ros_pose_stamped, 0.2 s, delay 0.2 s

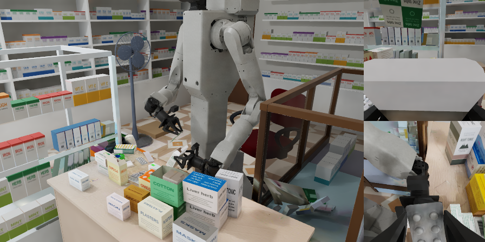R 336 180 256, -36 75 -55, 91 42 -2, 42. L 326 167 111, 44 -89 14, -90 -44 1, 69. Base. Head 0 66. Camera 1054 1336 813, -51 -79 -34, -84 54 0
right_pose: {position: {x: 0.3359, y: 0.1800, z: 0.2561}, orientation: {x: -0.476, y: -0.740, z: -0.249, w: 0.405}}
right_gripper: {position: 0.0417}
left_pose: {position: {x: 0.3262, y: 0.1674, z: 0.1114}, orientation: {x: 0.557, y: -0.344, z: 0.640, w: 0.402}}
left_gripper: {position: 0.0688}
base: {forward: 0.0000, left: 0.0000, turn_left: 0.000}
head: {pan: 0.001, tilt: 1.155}

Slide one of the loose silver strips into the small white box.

right_pose: {position: {x: 0.3140, y: 0.2069, z: 0.2688}, orientation: {x: -0.449, y: -0.722, z: -0.277, w: 0.448}}
right_gripper: {position: 0.0366}
left_pose: {position: {x: 0.3362, y: 0.1682, z: 0.1109}, orientation: {x: 0.547, y: -0.336, z: 0.653, w: 0.402}}
left_gripper: {position: 0.0660}
